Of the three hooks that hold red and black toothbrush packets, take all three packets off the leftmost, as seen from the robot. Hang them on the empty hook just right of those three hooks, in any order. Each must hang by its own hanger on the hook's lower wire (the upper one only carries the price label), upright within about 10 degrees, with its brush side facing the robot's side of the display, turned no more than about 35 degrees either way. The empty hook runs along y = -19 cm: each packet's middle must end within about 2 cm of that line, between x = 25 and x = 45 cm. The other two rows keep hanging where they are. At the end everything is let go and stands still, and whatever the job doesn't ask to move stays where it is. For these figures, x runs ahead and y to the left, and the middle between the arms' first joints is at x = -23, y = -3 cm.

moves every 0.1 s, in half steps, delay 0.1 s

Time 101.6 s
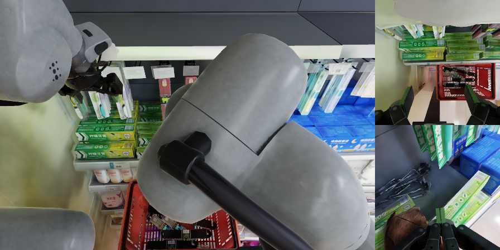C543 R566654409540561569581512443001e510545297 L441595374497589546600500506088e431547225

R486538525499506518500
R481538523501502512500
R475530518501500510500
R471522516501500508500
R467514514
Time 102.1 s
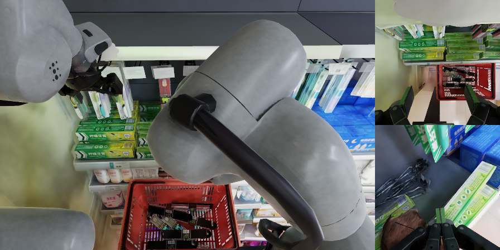C543 R565659411537564567578517440001e513544307 L441595374497589546600500506088e431547225

R465510514502498504500
R463508510
R462508508
R462506508
R466506508500502502500
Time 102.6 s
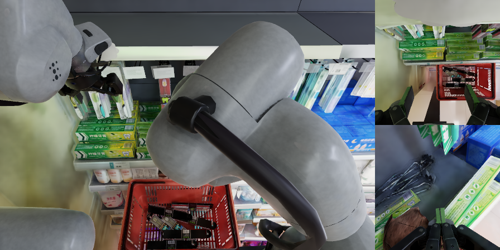C543 R561660412535564568580518442001e513545306 L441595374497589546600500506088e431547225

R469502510
R473500512
R481498513
R481498513504504500500
R483500511
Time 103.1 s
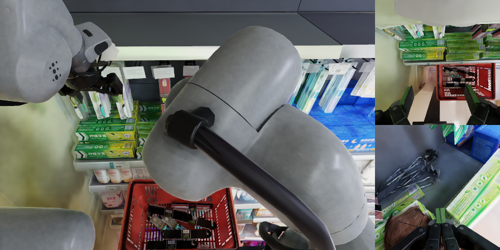C543 R555661411533566568580518443001e511545302 L441595374497589546600500506088e431547225

R483500511
R481500511
R479500511504504500500
R485500511
R491500513
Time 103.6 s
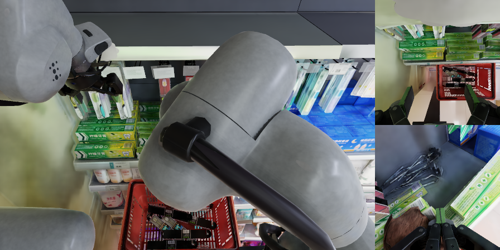C543 R552661411533565568581518444001e510546300 L441595374497589546600500506088e431547225

R495500512
R497500512502506502500
R497500512502506502500
R497500512502506502500
R497498510
